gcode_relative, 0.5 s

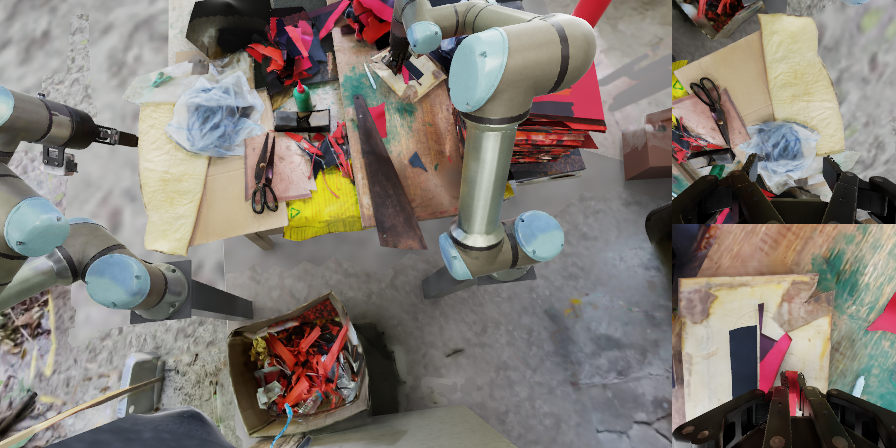R 629 -277 26, -2 0 -100, -50 87 1, 11. L 298 432 315, 35 -11 -93, 31 95 0, 71. Camera -164 -9 1043, 28 -2 -96, -11 -99 -1

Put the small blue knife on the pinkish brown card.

T1 G91 G1 X-9.1 Y36.2 Z44.1 A-0.1 B-0.2 C-8.7 S24.4
T2 G91 G1 X0.0 Y0.0 Z0.0 A0.0 B0.0 C0.0 S71.9
